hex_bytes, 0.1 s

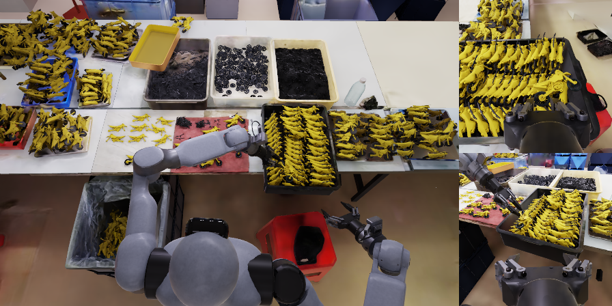R 421 1068 365, -28 59 75, 94 1 34, 90. L 246 1140 595, 71 71 -2, -3 -1 -100, 33. Camera 1274, 1 87 49, 100 -1 0

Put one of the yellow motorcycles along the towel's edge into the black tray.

8008008008008008000007E980B818800800800CD1
